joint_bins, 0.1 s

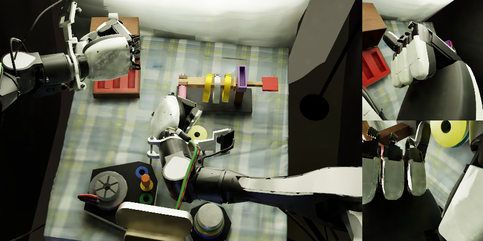R joints -22 -90 56 -87 -57 -18, 449 -50 38, 11 -19 -98, -88 -47 0, 52, tips 41 111 69, 45 35 75, 27 75 4, 41 71 -10, 53 70 -27. L joints 23 -66 91 81 -43 62, 611 153 147, 75 7 -65, 9 -100 0, 39, tips 18 -104 83, 18 -39 84, 19 -74 17, 37 -73 8, 51 -74 -6. Camera 11 -50 1016, 43 4 -90, 8 -100 0

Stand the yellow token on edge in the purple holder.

128 128 128 128 127 128 158 128 128 128 128 128 128 128 128 128 128 128 128 128 128 128 128 128 128 128 128 128 119 128 128 128 128 128 128 128 128 128 128 128 128 128 128 128
